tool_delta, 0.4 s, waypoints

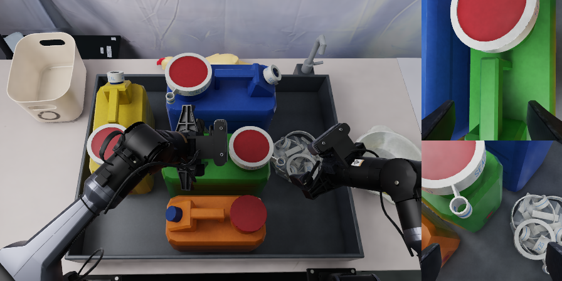R 223 653 247, -38 83 39, 77 6 63, 89. L -10 635 282, 36 85 38, 0 41 -91, 61. Camera 920, 1 91 42, 100 -1 0

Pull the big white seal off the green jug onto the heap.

R524470501505510482501 L500500500500500500501
